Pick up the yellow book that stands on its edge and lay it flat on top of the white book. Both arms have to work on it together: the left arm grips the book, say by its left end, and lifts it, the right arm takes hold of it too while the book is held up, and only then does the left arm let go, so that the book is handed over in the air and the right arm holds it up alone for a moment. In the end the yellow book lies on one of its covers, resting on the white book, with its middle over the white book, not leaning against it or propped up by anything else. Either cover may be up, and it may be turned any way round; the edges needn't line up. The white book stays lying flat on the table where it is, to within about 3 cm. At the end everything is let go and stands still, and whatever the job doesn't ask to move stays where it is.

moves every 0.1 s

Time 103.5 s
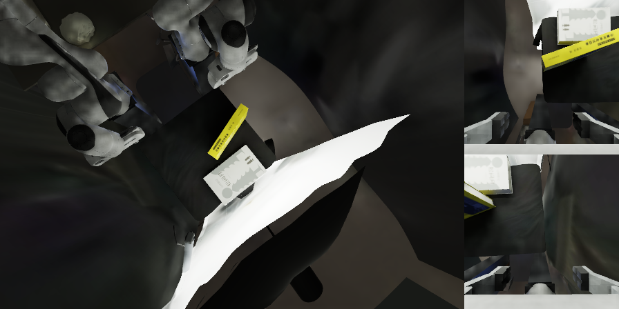C585 R398732273497600501418498443079e334644367 L502730345500600502420501440079e435644438

R508499496503505497500 L504504493499506500500
R516497492506509495500 L509509486497512500500
R525496487510515492500 L513514479496519500500
R532496482514518490500 L515521475496523501500
R536498478517519490500 L515526473496525502500
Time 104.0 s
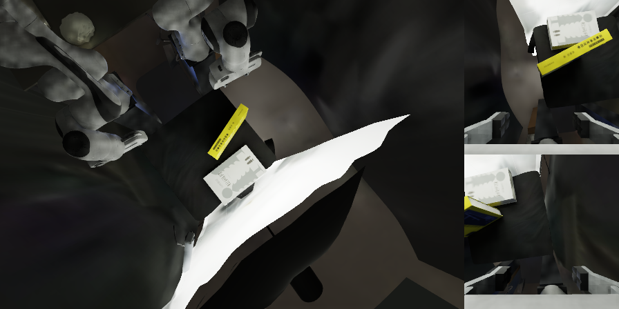C585 R404729271507600507411509454078e336643363 L506731341502600495411500455078e438643436

R538500477518519490500 L515527472497526502500
R539500477519519490500 L514526472497526502500
R540500478518520490500 L514525472497526502500
R539499479518520491500 L512524473496526502500
R538498480518519491500 L511524474496526502500
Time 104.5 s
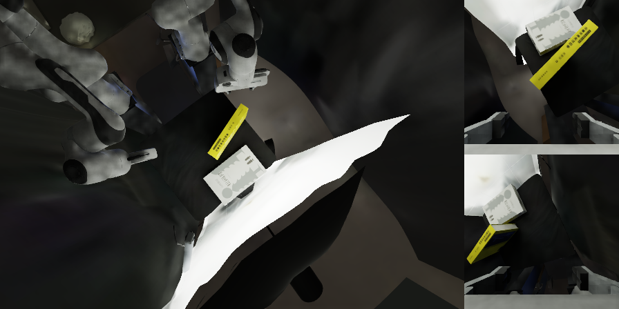C585 R416728264525595521406529481078e344639349 L510739332500599489401498486078e449640427

R538497481518519490500 L509524476496525502500
R538496480517519490500 L508524478496525502500
R538496480517519490500 L507524479495525502500
R538497480517519490500 L506524480495526502500
R538497480517519489500 L505524482495526502500
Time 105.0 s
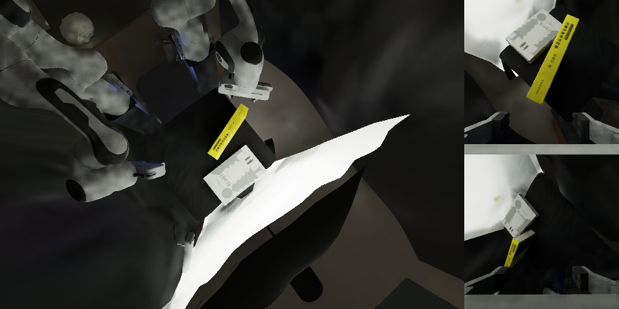C585 R429725257544585529410543511078e350638339 L513746326495598483402498518078e456638420

R538497479517519489500 L505524483495526501500
R536498480516518490500 L504523485496524501500
R532499481514515492500 L503522487496521500500
R528500484512513493500 L502519489497518500500
R520501488509509495500 L502515491498512500500
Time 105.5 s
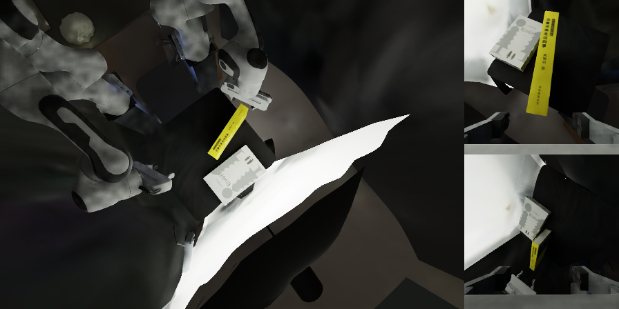C585 R440723252560574531421549536078e355638332 L513752323489597479410499543078e461638414

R517501490508508496500 L501512493499509501500
R516501491507507496500 L501510494499507501500
R515500491506507496500 L501509495499507501500
R515501491506506497500 L501510495499507500500
R515502491505506497500 L502510495500506500500
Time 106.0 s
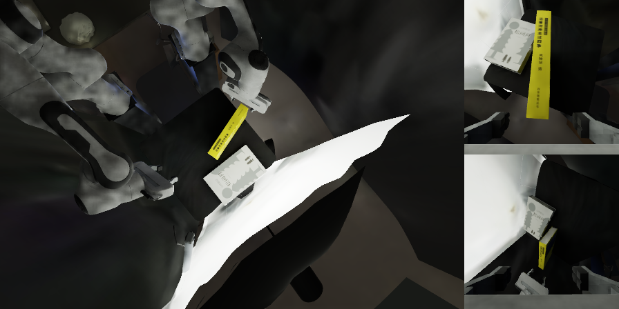C585 R443722250566569531426550545078e357639330 L513753322487597478414500551078e462638412

R515502491505506497500 L501510495500506500500
R515503491505506497500 L501510495500505501500
R512504493504505498500 L502509495500504501500
R509504494503503499500 L502508495
R507504495 L502508496
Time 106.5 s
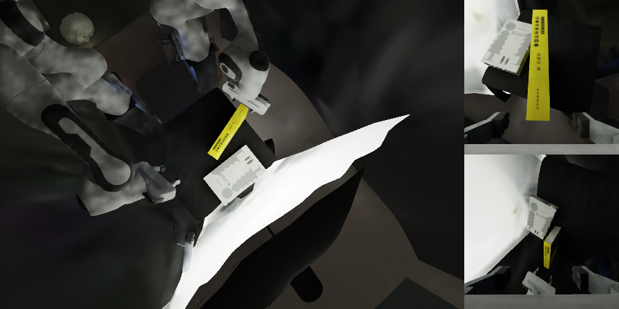C585 R446722248568566530429550550078e358639329 L513754322486597478416501555078e463638410

R506504496 L502507496
R506504496 L502507496
R506504496 L502505497
R505504496 L501503498
R504503497
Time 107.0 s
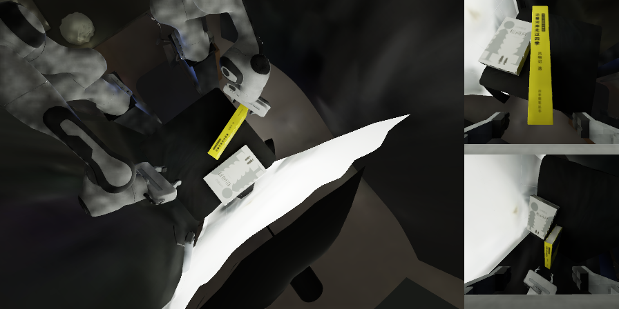C585 R447722248569566530430550551078e359639328 L514756321486597479417500556078e464638407

R502502498
L499498501
L499498501
R499498501 L499498501
R499498501 L499498502
R499499502 L499498502
R499499502 L499498502
R499499502 L499498501
R499499502 L499498501
R499499502 L499498501
R499499502 L499498501
R499499502 L499498501
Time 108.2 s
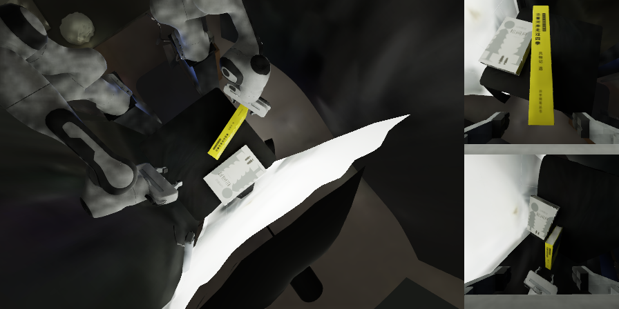C585 R448723247569566530430550551078e360639327 L514756320486597479417500555078e464638407

R499499502 L499498502
R499499502 L499499502
R499499502 L499500502
R499499502 L498501502
R499500502 L498501503
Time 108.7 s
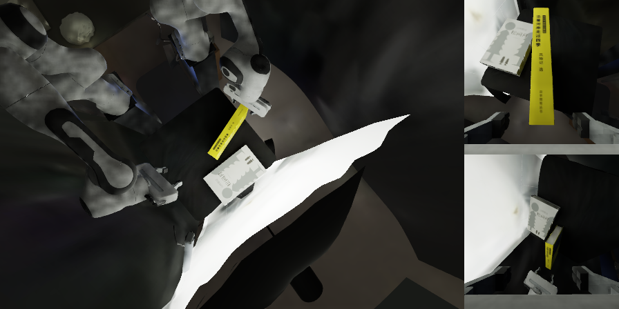C585 R448722247569566530430550551078e360639327 L514756320486597479417500555078e464638408

R499500502 L498501502
R499501502 L499501502
hold
hold
hold
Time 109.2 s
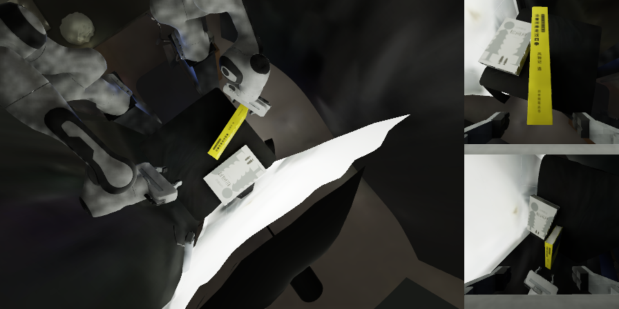C585 R447723248569566530430550551078e359639327 L513756321486597479417500556078e464638408

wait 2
L499511498
L498520495
L498521495
L498526492
L499528490
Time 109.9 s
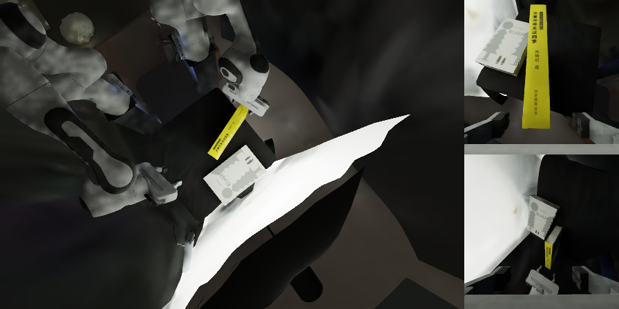C585 R447723248569566530430550551078e359639327 L512759321484596477417500555078e464638407

L500528489
L501526489
L501523490
L502520489
L502518489
